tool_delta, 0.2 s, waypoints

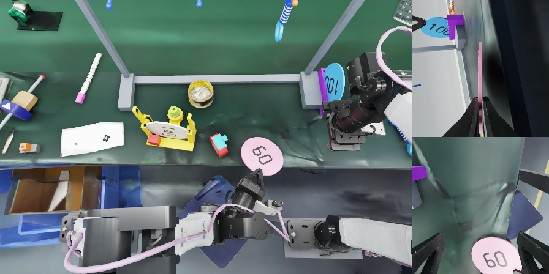R 317 595 197, 1 100 1, 1 1 -100, 75. L 138 667 101, 50 34 80, -18 94 -29, 4. Camera 715, -1 95 30, 100 2 0

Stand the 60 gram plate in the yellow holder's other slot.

R500500500500500500501 L499499500500499499496
